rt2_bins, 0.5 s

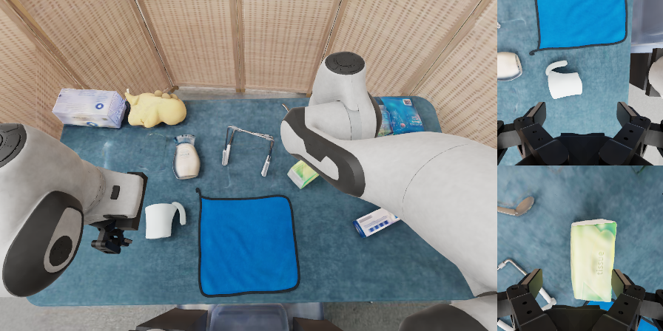R 594 -157 157, -2 -4 -100, -76 -65 4, 79. L 322 262 305, -4 -1 -100, -100 -5 4, 85. Camera 241 -3 866, 36 4 -93, 7 -100 -2

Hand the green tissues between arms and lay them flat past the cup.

0 127 126 129 130 126 128 1 128 128 128 128 128 128 0
